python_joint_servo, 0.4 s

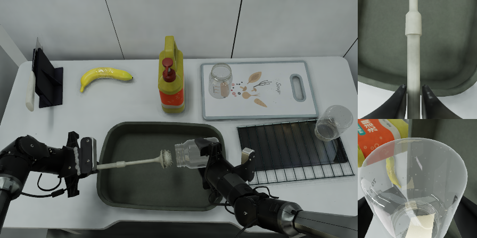R joints 61 93 -35 51 -29 70, 267 -12 136, 71 48 -52, -56 -7 -83, 76. L joints 13 74 -41 -28 57 111, 230 264 133, 19 -36 -92, -98 -14 -14, 15. Camera -5 0 869, 46 6 -89, 3 -100 -5
right.servo_j([1.060, 1.617, -0.602, 0.890, -0.499, 1.228])
right.gripper.move(0.076)
left.servo_j([0.219, 1.298, -0.707, -0.495, 0.998, 1.935])
left.gripper.move(0.015)

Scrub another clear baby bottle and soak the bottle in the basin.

right.servo_j([1.066, 1.615, -0.604, 0.892, -0.504, 1.222])
right.gripper.move(0.055)
left.servo_j([0.212, 1.294, -0.703, -0.498, 0.975, 1.927])
left.gripper.move(0.000)
